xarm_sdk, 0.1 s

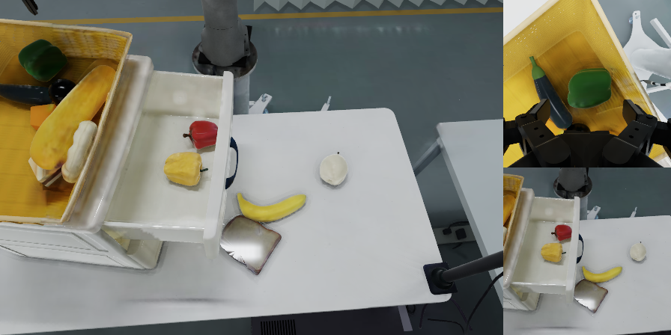R 446 -297 464, -1 1 -100, -84 55 1, 85. Camera 909 195 865, -47 -5 -88, -11 99 1
arm.set_servo_cartesian([446.1, -296.8, 463.8, 179.4, 0.1, -123.3])
arm.set_gripper_position(849)

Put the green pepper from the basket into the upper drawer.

arm.set_servo_cartesian([445.9, -296.0, 462.9, 179.7, -0.2, -127.3])
arm.set_gripper_position(850)
